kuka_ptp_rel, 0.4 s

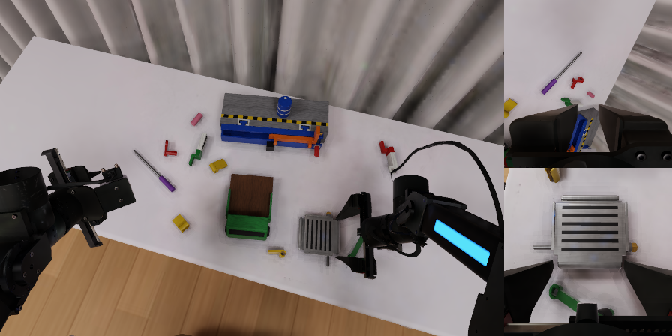R joints 0 123 64 -34 -29 84, 331 -157 25, -5 50 -87, 100 10 0, 83. L joints 15 61 32 -16 8 80, 302 317 200, 71 6 -70, 64 37 67, 23. Camera 149 6 763, 38 7 -92, 20 -98 0

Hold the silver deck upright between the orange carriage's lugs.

R: PTP_REL {A1 -0.04, A2 0.07, A3 -0.22, A4 0.43, A5 0.47, A6 0.33}
R: GRIP(33.3)
